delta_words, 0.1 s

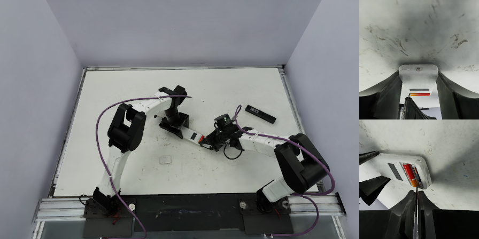R 92 914 439, -40 83 40, 53 56 -64, 2. L 1 936 509, 13 99 -7, 49 0 87, 54. Camera 950, -1 85 52, 100 2 0

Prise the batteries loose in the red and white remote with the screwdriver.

R right 11 up 22 near 5 tipaway 2 tipright 1 close 2 L right 3 down 2 away 1 ccw 1 close 18
